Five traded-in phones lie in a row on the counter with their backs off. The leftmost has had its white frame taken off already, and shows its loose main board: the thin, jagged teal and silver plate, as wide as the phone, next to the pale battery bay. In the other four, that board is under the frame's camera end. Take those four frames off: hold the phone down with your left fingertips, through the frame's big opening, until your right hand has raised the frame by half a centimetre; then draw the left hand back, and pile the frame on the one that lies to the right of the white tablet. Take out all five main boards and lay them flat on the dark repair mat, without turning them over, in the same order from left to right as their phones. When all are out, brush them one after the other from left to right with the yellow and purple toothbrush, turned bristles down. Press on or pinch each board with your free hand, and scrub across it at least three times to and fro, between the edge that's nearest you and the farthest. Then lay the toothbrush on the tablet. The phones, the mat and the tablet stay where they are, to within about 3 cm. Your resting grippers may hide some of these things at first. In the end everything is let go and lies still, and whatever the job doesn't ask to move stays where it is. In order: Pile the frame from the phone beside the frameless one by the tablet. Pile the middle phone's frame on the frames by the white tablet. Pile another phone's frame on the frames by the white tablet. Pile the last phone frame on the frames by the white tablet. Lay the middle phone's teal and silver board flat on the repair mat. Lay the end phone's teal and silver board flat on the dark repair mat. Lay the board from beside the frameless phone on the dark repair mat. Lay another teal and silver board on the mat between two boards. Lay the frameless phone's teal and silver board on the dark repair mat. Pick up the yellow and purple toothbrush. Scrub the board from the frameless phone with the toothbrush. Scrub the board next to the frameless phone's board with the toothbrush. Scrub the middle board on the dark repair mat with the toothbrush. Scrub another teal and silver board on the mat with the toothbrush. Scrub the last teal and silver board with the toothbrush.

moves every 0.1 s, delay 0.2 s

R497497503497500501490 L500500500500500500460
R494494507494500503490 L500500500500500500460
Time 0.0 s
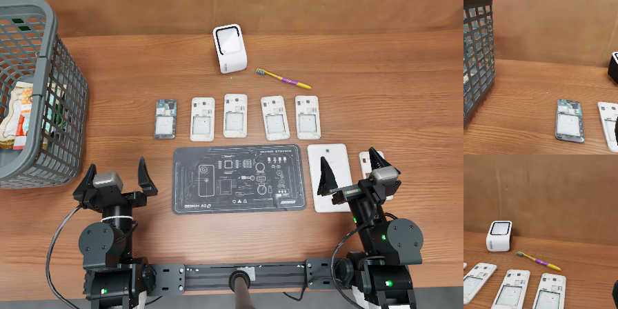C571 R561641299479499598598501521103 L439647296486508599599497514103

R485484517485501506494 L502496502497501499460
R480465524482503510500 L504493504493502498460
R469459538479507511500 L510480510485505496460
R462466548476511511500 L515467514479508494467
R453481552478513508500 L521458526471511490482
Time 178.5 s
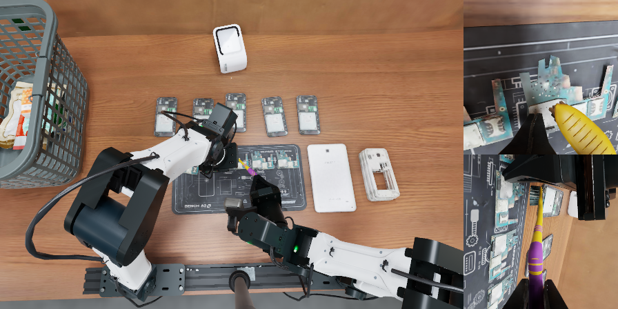C571 R517675294482544588486411542011 L499694307528596504596472501000

R503520500500499496490 L500505504
R512514484498498495490 L500505503
R522510467496497493490 L500505504
R521504469497498496490 L501505503
R515504478 L501505503
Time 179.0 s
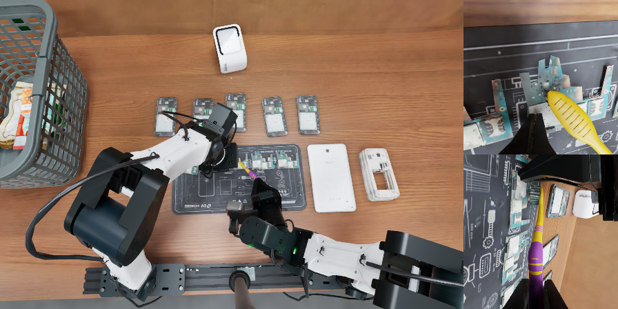C571 R520679290483545588481411542011 L499694307528596504596472501000

R501504500498501502490 L500505504
R492503517 L500505504
R484504530 L500505504
R479504537498498496490 L500505504
R479504527498496495490 L500505503
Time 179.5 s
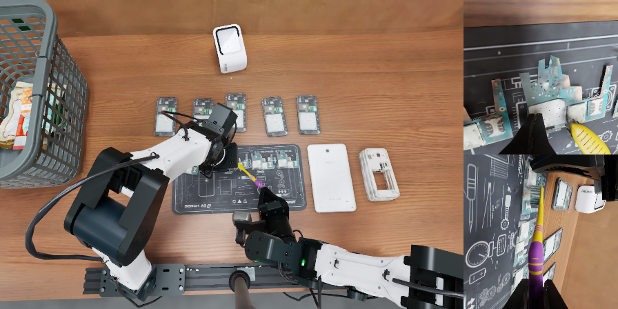C571 R522680290484545588486411543011 L499694307528596504596472501000

R483505515497494494490 L501505503
R496506493497494495490 L501505503
R506506478496494495490 L500505504
R515506467496495496490 L500505504
R519506461497497499490 L500505504
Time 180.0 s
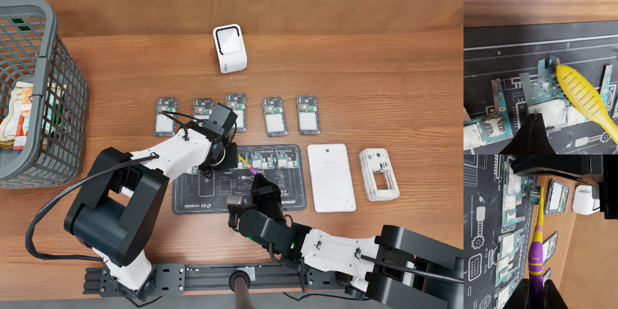C571 R519679294485545588483411542011 L499694307528596504596472501000

R513505476 L500505503
R506503491498501503490 L500505503
R495504512 L500505503
R486503526 L500505503
R482505533498499497490 L500505504
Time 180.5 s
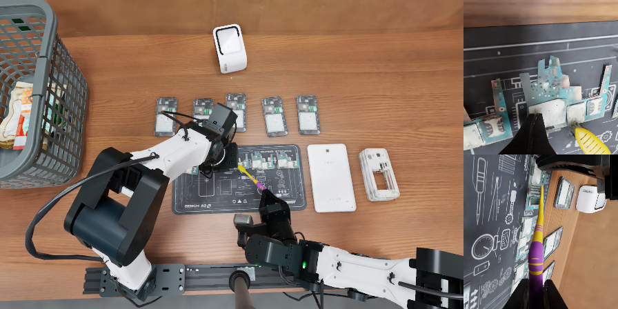C571 R522679286482545588483411542011 L499694307528596504596472501000

R476502535499497496490 L500505503
R482504518497494495490 L500505503
R491506503496493494490 L500505503
R503506482496494495490 L500505504
R511506468496494496490 L500505503
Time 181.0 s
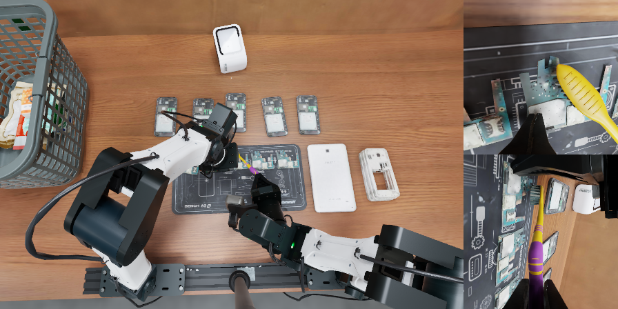C571 R519680296485544588485411542011 L499694307528596504596472501000

R516505463497496498490 L500505503
R518506467497498501490 L500505503
R508504487498500502490 L500505503
R499502504498501503490 L500505503
R488504522 L500505504
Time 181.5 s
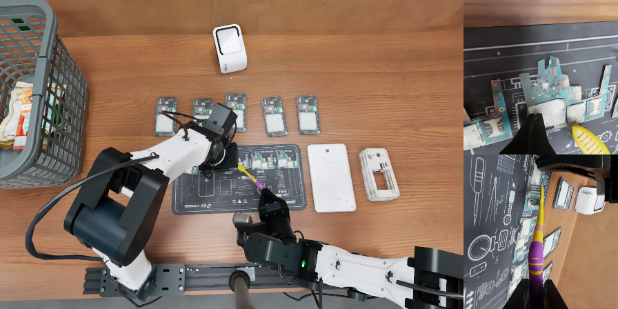C571 R523679285482545588481411542011 L499694307528596504596472501000

R481504534 L500505504
R479504534498498496490 L500505503
R477503528498495495490 L500505503
R488505507497494495490 L500505503
R498506490496494494490 L500505503
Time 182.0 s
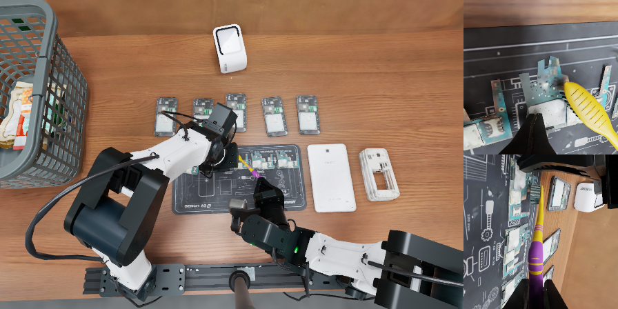C571 R519680296485544588486411542011 L499694307528596504596472501000

R509506473496495496490 L500505503
R517505462497495498490 L500505503
R517505466497497500490 L500505503
R514504476 L500505503
R501503499498501502490 L500505503
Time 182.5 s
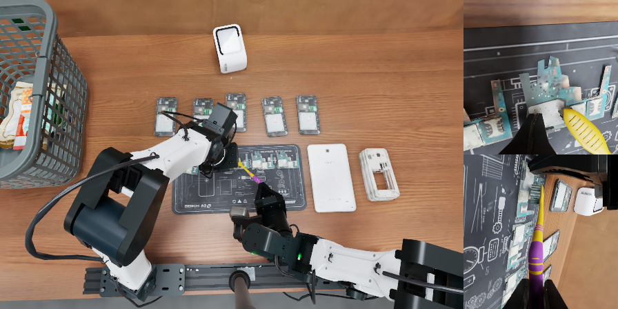C571 R522679287482545588480411542011 L499694307528596504596471501000

R492503515499501502490 L499505503
R484504529 L500505503
R479504537498499496490 L500505503
R475485529500497499490 L502488508503498499500
R475469517502496503490 L505471513506498498500
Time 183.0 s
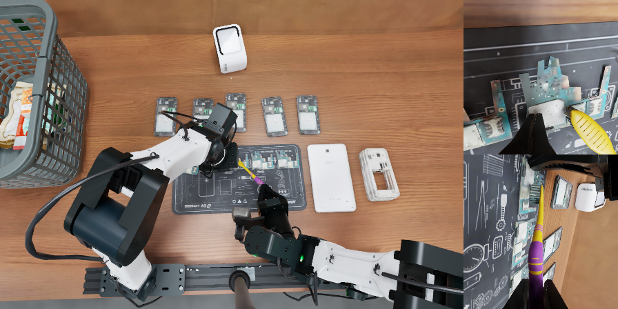C571 R521680293485544588486410542011 L499694307528596504596471501000

R485460507502497503490 L508461512505498498500
R492453505502499504490 L511450513506498498500
R509465500501504504490 L527455513506498497500
R523477496501509503490 L540466511506498497500
R532490493501513503490 L547487506503497499500
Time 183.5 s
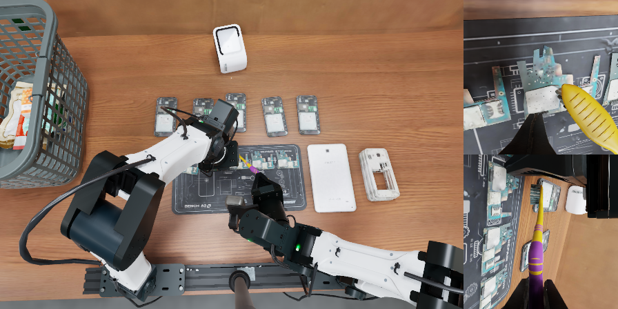C571 R520671295485546588483411543011 L501688307528596503596472501000

R536497493502516504490 L545504504501496500500
R526502495502513505490 L530515504499495501500
R517505498502509505490 L519514508501494500500
R507506500502505505490 L512506512503495499500
R504509500501503502490 L508504513504496499500
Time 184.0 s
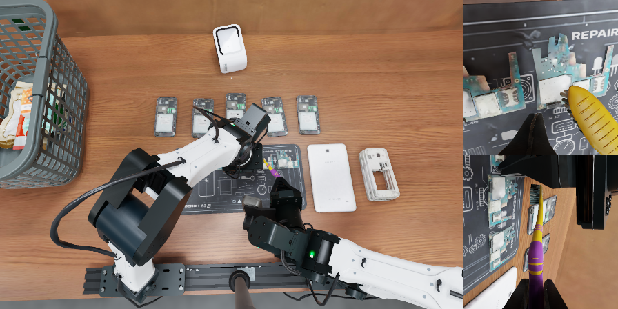C571 R532671292499546589489412546011 L515692305527596501596473499000

R502510500 L506505511503497499500
R501509500 L504507508503497499500
R501505500 L503507507502497499500
R501502500 L503507507502497500500
L503506507502497500500
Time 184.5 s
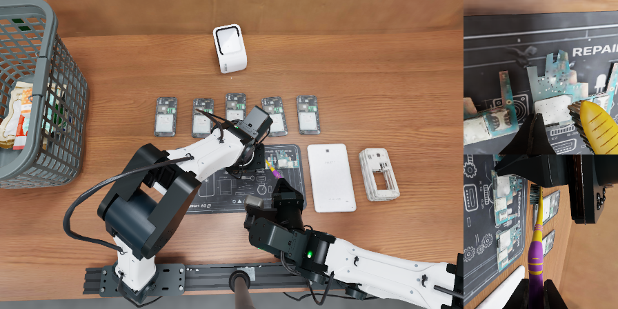C571 R532674292500545589492411545011 L516694306528596503596472501000

L503506507502497500500
L503506507502497500500
L503506507502497500500
L503506507502497500500
L503506507502497500500
R498508499 L503506507502497500500
R497515497500499501490 L503506507502497500500
R499519497 L503506506
R502518498 L503506507
R510513483497499497490 L503506507
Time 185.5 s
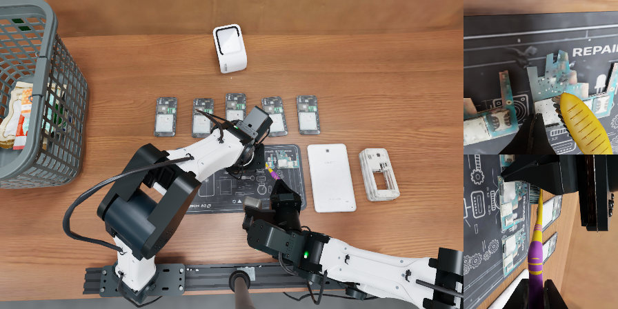C571 R531678291499545589493411544011 L516694306528596503596472501000

R519509466494498496490 L503506507
R518505468495499500490 L503506507
R510505478495501506490 L503506507
R497504499496502508490 L503506507
R488502516497502507490 L503506506
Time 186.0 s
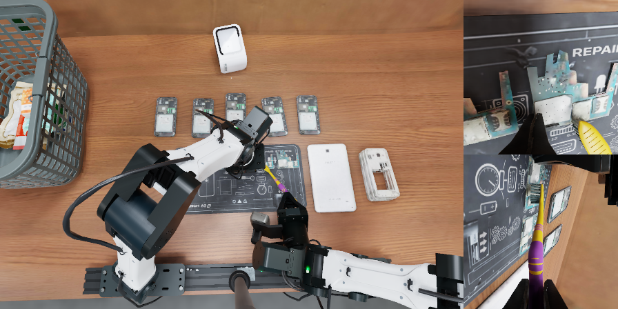C571 R537679283500544590485411543011 L516694306528596503596472501000

R482503529497500502490 L503506507
R485505535497498492490 L503506506
R491509524496495487490 L503506506
R492508512495493488490 L503506506
R497504493495494493490 L503506506
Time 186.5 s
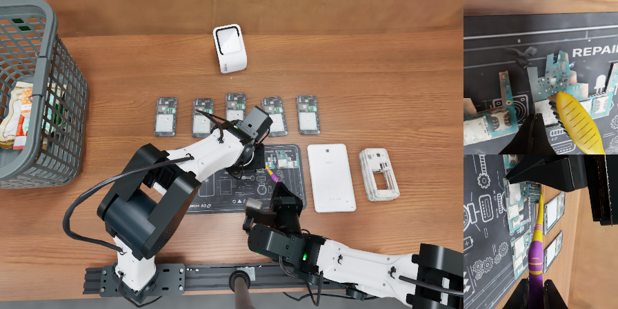C571 R532680292500544590496410544011 L516694306528596504596472501000

R505506478494495495490 L503506506
R512505467494496498490 L503506506
R516506463494498502490 L503506506
R510506476496501506490 L503506506
R502504490497503509490 L503506506
